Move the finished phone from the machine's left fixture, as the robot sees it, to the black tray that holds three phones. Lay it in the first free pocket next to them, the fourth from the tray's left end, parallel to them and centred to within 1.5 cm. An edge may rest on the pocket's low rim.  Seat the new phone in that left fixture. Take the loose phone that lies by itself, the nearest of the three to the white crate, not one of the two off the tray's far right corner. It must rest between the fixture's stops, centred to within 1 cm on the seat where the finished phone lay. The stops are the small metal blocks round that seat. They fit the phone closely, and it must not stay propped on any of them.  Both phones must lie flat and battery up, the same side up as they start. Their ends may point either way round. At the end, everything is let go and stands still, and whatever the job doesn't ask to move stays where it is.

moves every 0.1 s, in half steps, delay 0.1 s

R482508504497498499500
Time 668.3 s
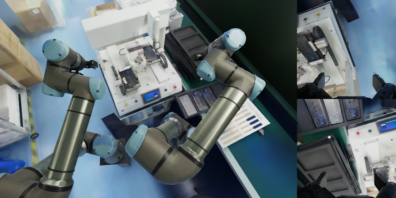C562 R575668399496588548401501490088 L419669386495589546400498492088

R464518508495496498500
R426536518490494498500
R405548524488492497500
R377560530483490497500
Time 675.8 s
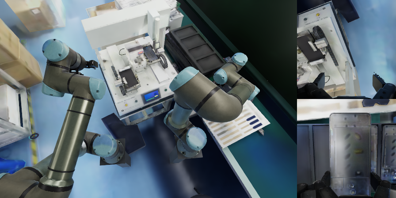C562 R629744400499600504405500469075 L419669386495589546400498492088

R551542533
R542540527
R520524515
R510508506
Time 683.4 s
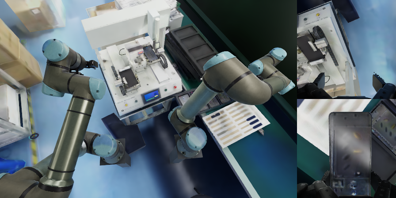C562 R670740400498600501411498545075 L419669386495589546400498492088

R353478462500480500490
R353478462502482499490
R353478462500482500490
R352480460501482502490
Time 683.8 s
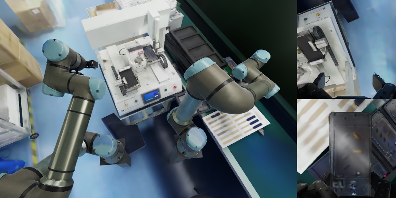C562 R640736392498600501405497532075 L419669386495589546400498492088

R352478460501482502490
R352480460501482502490
R352480460501482502490
R353480462501482502490
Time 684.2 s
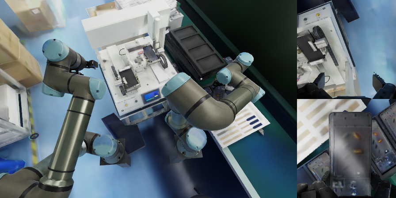C562 R616733386496600500403496523075 L419669386495589546400498492088

R350480470503482501490
R349482477503482501490
R346484490501482502490
R348484498501482502490
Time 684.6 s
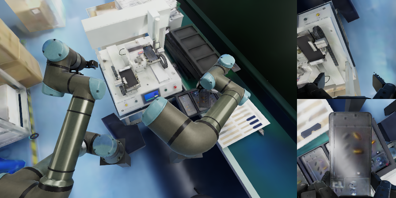C562 R585729381495600501401495510075 L419669386495589546400498492088

R347486514501482502490
R348486522501482502490
R349488537501482502490
R354488546501482502490
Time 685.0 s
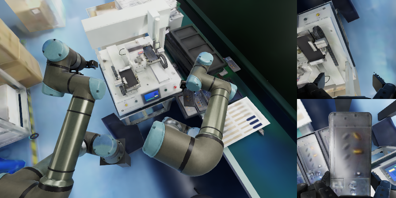C562 R558727386494600501400494499075 L419669386495589546400498492088

R356490556501482502490
R358490560501482502490
R359492561503482501490
R359492561503482501490
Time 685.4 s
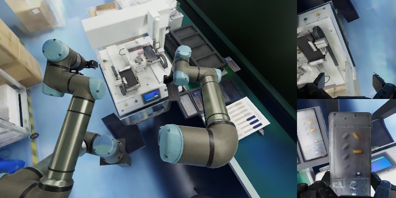C562 R532726397493600501401493487075 L419669386495589546400498492088

R358492560501482502490
R357490562500482500490
R359492561501482502490
R359492561501482502490
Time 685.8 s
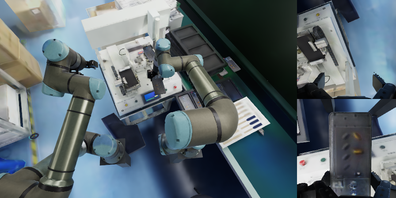C562 R509724407493600501403493477075 L419669386495589546400498492088

R358492560501482502490
R356490560500482500490
R361494558501482502490
R368496557501482502490
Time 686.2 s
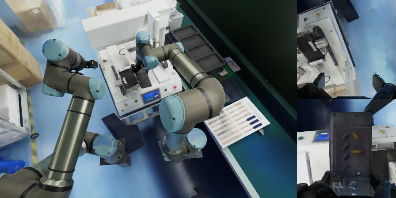C562 R484723418492600500406493466075 L419669386495589546400498492088

R395510544501486502490
R415520535500492500490
R447536519
R459540515
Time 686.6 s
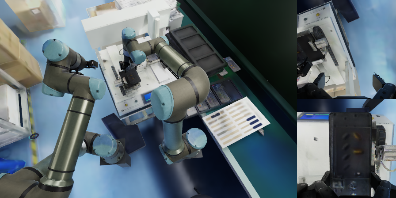C562 R467726425491600500408492461075 L419669386495589546400498492088

R483528506
R492510502
hold
hold
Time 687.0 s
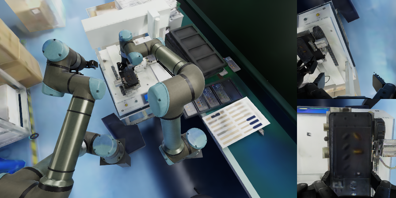C562 R465730426491600500408492461075 L419669386495589546400498492088

R497506499
R499514498
R499522498
R499516498
R501514497
R503514496
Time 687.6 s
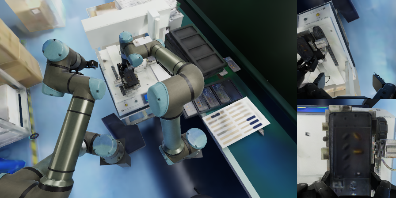C562 R465733426491600500408492461075 L419669386495589546400498492088

R505516496
R504514500
R503516501
R503518501
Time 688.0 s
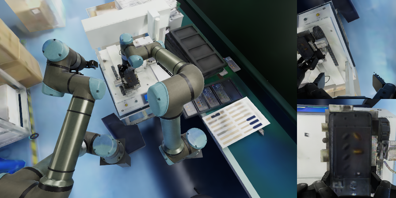C562 R465736425491600500408492460075 L419669386495589546400498492088

R500520500500500491490
R500522500498500481490
R500516500498500483490
R500510500498500492490
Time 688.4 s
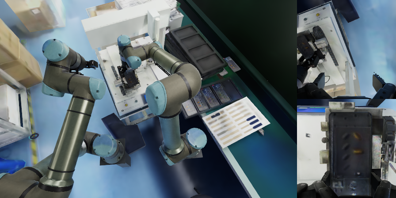C562 R466739426500600499408499461075 L419669386495589546400498492088

R499508498
R497506499
R498504501
hold
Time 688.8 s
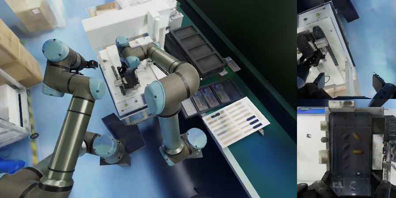C562 R466740426500600499408500461075 L419669386495589546400498492088

hold
hold
hold
R500500500499498498514
R500500500499498498513
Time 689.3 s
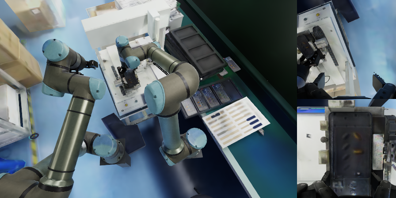C562 R465740426500600499408500460075 L419669386495589546400498492088

R499500498499500498513
R499500498500500500510
R499482498
R502464499
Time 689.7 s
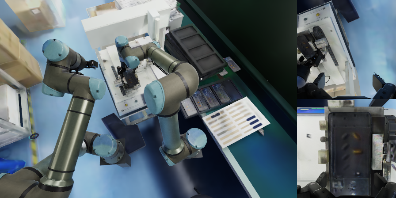C562 R465740425501600499408500460087 L419669386495589546400498492088

R500432500
R501416502
R501420502
R500436500
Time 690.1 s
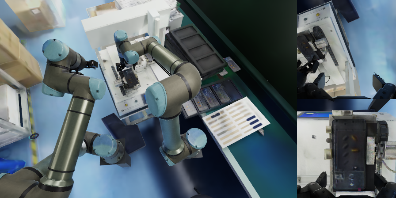C562 R465727425501600499408500460087 L419669386495589546400498492088

R500466500
R500484500
hold
hold
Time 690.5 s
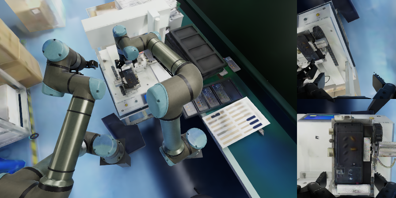C562 R465723425501600499408500460087 L419669386495589546400498492088

hold
hold
hold
hold
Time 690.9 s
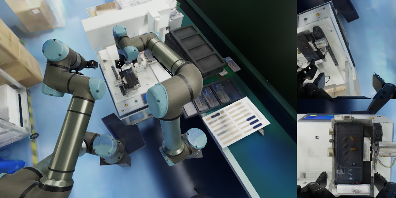C562 R465723425501600499408500460087 L419669386495589546400498492088

hold
hold
hold
hold
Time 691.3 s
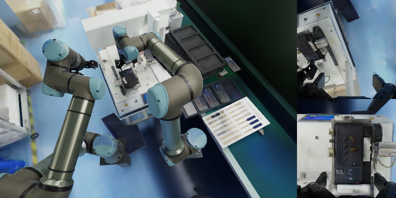C562 R465723425501600499408500460087 L419669386495589546400498492088

hold
hold
hold
hold
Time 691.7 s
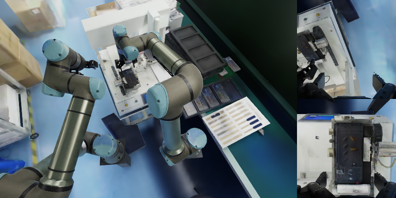C562 R465723425501600499408500460087 L419669386495589546400498492088

done
